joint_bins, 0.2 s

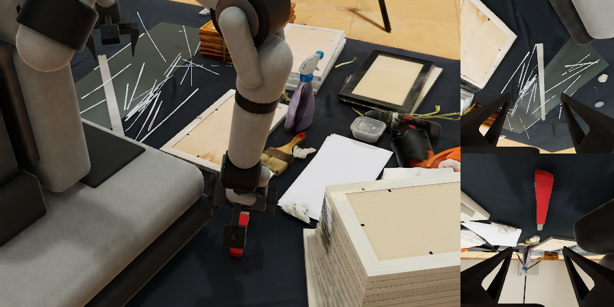R joints -49 73 -119 -93 -118 29 -12, 205 -313 101, 56 22 -80, -37 93 -1, 89. L joints -12 70 -23 -141 -34 1 -89, 366 166 251, 2 1 -100, -69 72 0, 89. Camera -512 -727 830, 68 43 -59, 53 -85 0

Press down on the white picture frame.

130 127 129 130 128 130 128 133 131 134 135 129 150 142 136 253
